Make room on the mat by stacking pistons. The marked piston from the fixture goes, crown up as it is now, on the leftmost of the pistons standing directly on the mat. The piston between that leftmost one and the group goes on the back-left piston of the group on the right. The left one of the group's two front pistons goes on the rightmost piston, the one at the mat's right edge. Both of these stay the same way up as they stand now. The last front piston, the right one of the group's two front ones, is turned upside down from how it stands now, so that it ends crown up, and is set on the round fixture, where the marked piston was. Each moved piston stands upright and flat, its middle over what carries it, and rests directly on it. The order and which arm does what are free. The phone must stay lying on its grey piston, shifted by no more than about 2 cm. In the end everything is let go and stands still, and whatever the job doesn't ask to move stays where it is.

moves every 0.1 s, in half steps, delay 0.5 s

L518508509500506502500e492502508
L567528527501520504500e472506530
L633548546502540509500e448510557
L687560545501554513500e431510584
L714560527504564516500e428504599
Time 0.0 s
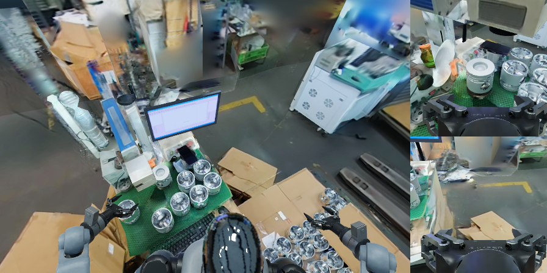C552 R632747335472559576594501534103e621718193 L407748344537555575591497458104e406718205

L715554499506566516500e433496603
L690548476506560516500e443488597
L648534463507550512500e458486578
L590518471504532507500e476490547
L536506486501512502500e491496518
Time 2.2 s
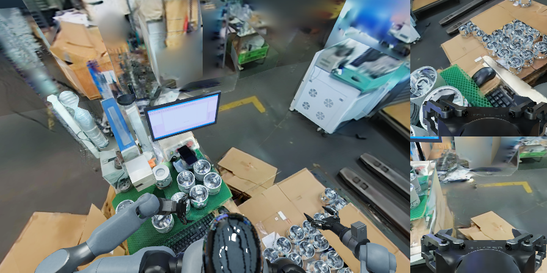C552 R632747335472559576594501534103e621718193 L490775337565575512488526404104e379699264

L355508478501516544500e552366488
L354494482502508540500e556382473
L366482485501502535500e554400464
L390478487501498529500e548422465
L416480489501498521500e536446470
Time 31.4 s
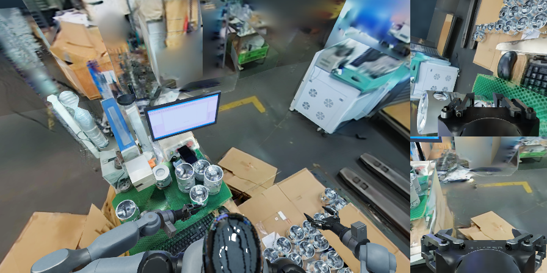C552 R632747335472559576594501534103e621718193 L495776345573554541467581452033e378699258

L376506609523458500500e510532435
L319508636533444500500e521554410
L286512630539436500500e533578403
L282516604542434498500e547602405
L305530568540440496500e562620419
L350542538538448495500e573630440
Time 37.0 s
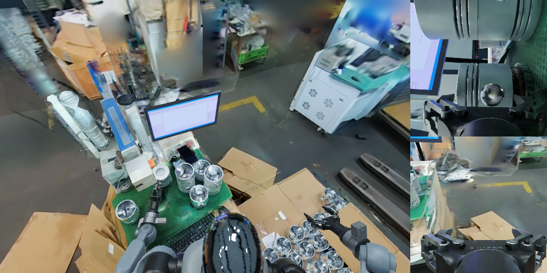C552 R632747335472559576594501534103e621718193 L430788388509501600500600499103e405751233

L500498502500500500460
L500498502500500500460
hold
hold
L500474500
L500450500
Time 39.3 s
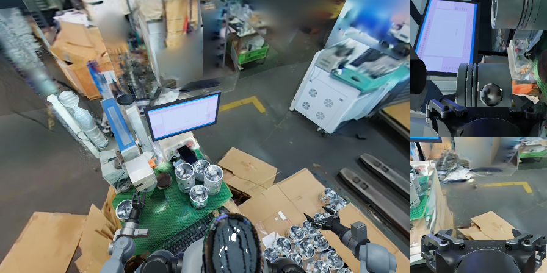C552 R632747335472559576594501534103e621718193 L417752364509505600500600495098e405718205

L501494502
L500496500
hold
hold
hold
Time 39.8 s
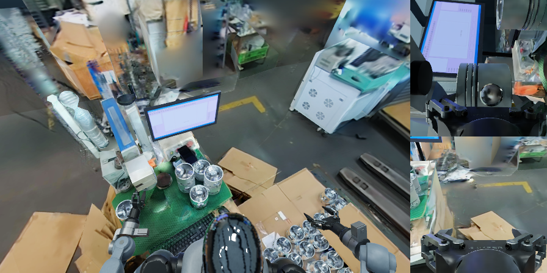C552 R632747335472559576594501534103e621718193 L418749364509502600500600498098e405718205

hold
L484508490500498502490e511500490
L443528463501494502490e535506470
L393558424501488504490e565510448
L362590385497484503490e586510437
L368602360494484500490e593508441
L396592363493486496490e582504453
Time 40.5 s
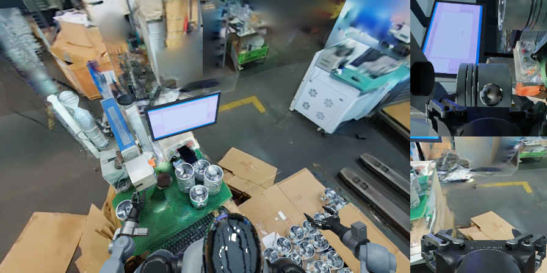C552 R632747335472559576594501534103e621718193 L418748364510501600500600499098e409719202

L434564401493488496490e555502471
L470528455497494497490e523500489
L494504492
hold
hold
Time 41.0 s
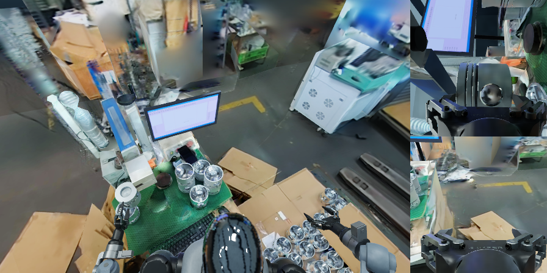C552 R632747335472559576594501534103e621718193 L392766336501501600499600499098e424720192

hold
L498504500
L498508500
L499512498
L500514498
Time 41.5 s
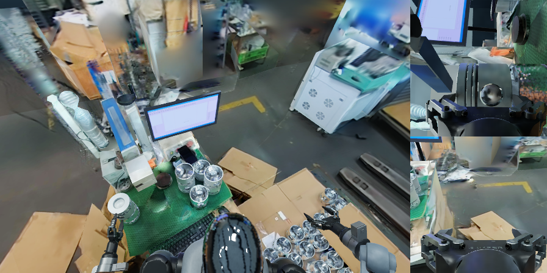C552 R632747335472559576594501534103e621718193 L389769331499502600500600498098e429721189

L500514498
L502514500
L502514500
L502512499
L500510498
L500506498
L500506498
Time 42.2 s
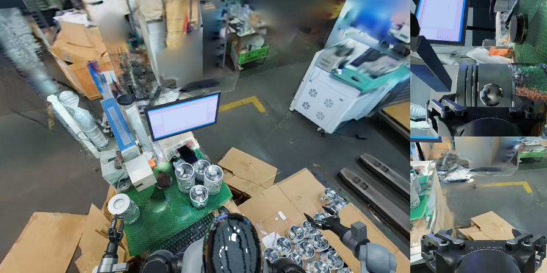C552 R632747335472559576594501534103e621718193 L389771331498502600501600498098e429722189

L500506498
L500506498
L500506498
L500506500
L500506500
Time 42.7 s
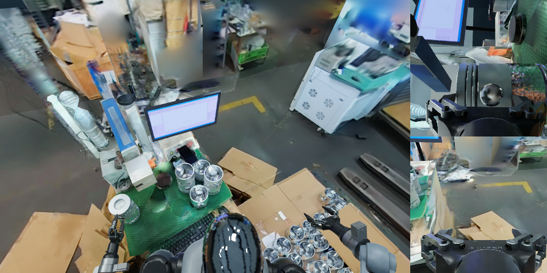C552 R632747335472559576594501534103e621718193 L389772331498501600501600499098e429723190

L502504499
L500504498
L500504498
L500504500498500501514
L500504500500500502506
L500504500500500500505
L498506500
L499508498
L500508498
L500508498
L500506500
hold
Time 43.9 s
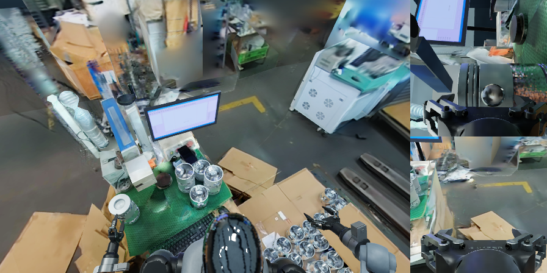C552 R632747335472559576594501534103e621718193 L389772331499501600500600500103e429723190

hold
hold
L500500492
L500500484
L500502475
L498500475
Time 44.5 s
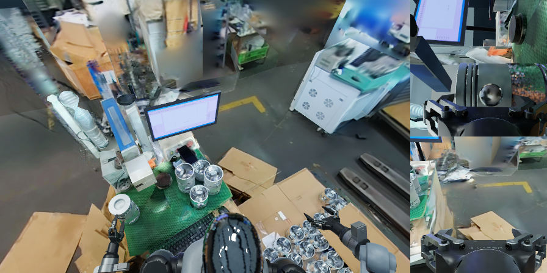C552 R632747335472559576594501534103e621718193 L389773331498501600500600499103e429723190

L498500475
L499500479
L500480461
L501460440
L500472459
L501490488e495472497
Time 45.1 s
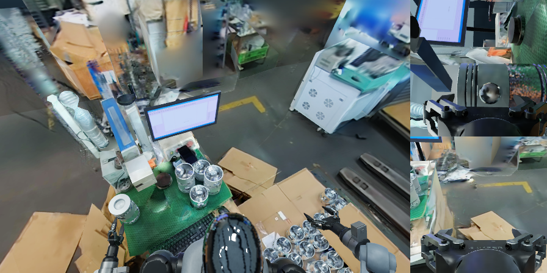C552 R632747335472559576594501534103e621718193 L389772326499501600500600499103e431720188

L502494500e489484501
hold
hold
hold
hold
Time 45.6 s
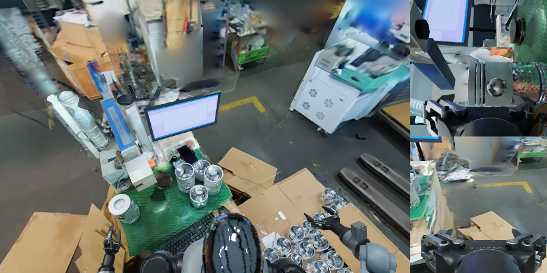C552 R632747335472559576594501534103e621718193 L389768318498501600500600499103e435714185

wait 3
R498500501e500502500
R493500511503500505500e501510504
R484500523508502510500e502520509
R477500533511502513500e501530513
R467500541513502516500e501540519
R458496551514502520500e504550526
R449492561516502525500e504556532
R441490570517502529500e505560538
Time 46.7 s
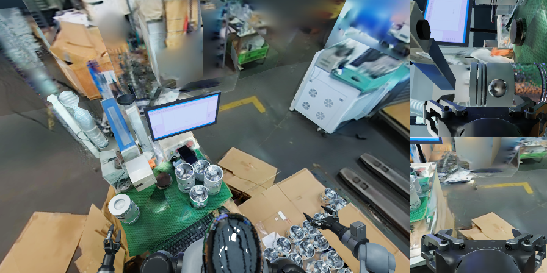C552 R631747337471556577594504533103e621721194 L389768318498501600500600499103e433712185

R431486576517500531500e507564547
R422480579516498533500e507566555
R413474581516496535500e507566564
R403470583514496536500e507566572
R395466583511494538500e507562580
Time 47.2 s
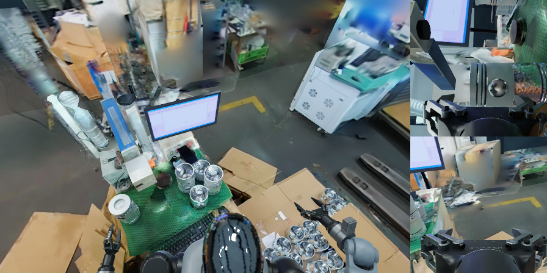C552 R620746351463539584593518532103e621733201 L389768318498501600500600499103e433712185

R383460580509490537500e509558587
R374458573504488534500e509552595
R365458567500484531500e508546599
R356458556499482529500e509538605
R352462547496480524500e509530605
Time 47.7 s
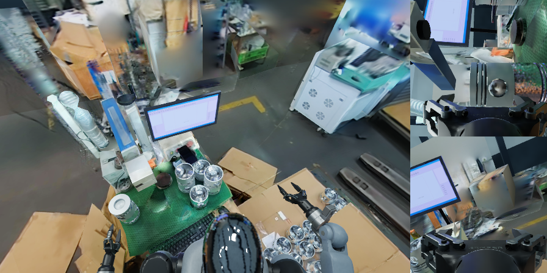C552 R598740372453515587582543537103e623748217 L389768318498501600500600499103e433712185

R345466533493478519500e508520609
R344468521490476516500e509510610
R344478506487474511500e509502610
R349486495487474503500e508494607
R358496483484476498500e507486603
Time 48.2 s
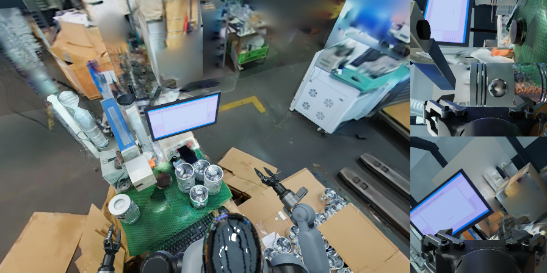C552 R564731388440501580561565545103e625759242 L389768318498501600500600499103e433712185

R369506473485476494500e507480597
R381516466486476490500e506474590
R396526463485480486500e506470582
R413532461486482482500e506466576
R426534459488484483500e506466565
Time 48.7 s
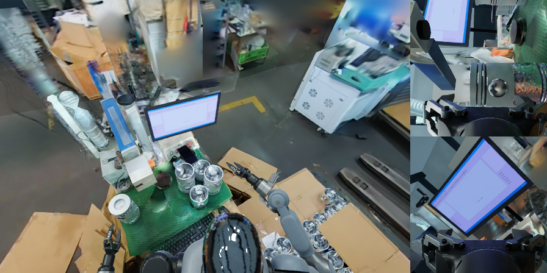C552 R525728390424505565546576547103e627760268 L389768318498501600500600499103e433712185

R442538461490486483500e507466555
R455538464492488483500e505468547
R470534470492490483500e505472538
R479528476493494486500e502476532
R485520484496496491500e503482521
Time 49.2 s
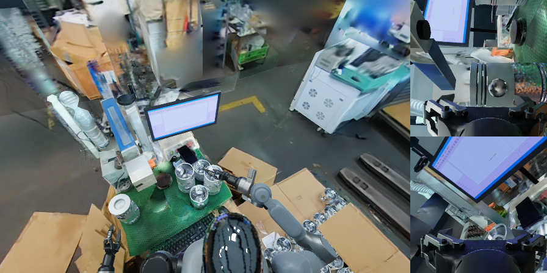C552 R499735380416523549547577544103e628753288 L389768318498501600500600499103e433712185

R492512490499496496500e501490511
R499506498e501496504
hold
hold
hold
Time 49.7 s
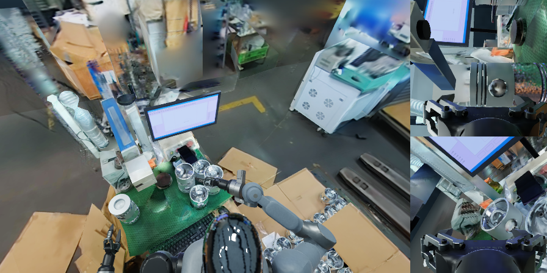C552 R491744373416537540553574543103e629747297 L389768318498501600500600499103e433712185

hold
R494500499e496498509
R472502495497498497500e484494529
R444506486493494494500e469486558
R420512476492490490500e452476583
R408526464490490481500e440460600
R406542454493488471500e428440614
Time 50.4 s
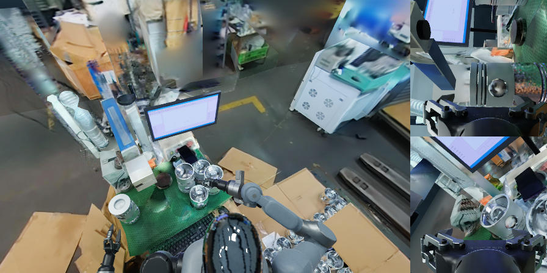C552 R491745372416537540553573543103e627745301 L389768318498501600500600499103e433712185

R417558446495486462500e419418616
R442578450500488452500e412398610
R474590463505492446500e410382597
R511594480511498439500e408374580
R545586503516502438500e410372562
